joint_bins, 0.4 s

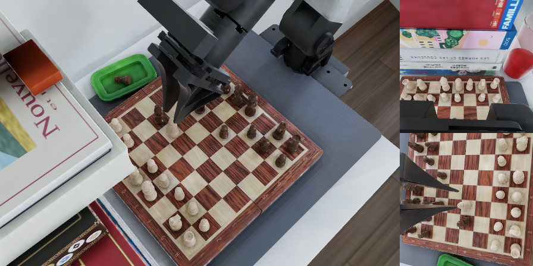R joints -4 53 35 -17 -2 -2, 287 -17 112, 82 -2 -57, -2 -100 0, 21. Camera 438 209 573, -30 -34 -89, -75 66 -1

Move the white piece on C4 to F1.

117 121 118 132 119 121 72
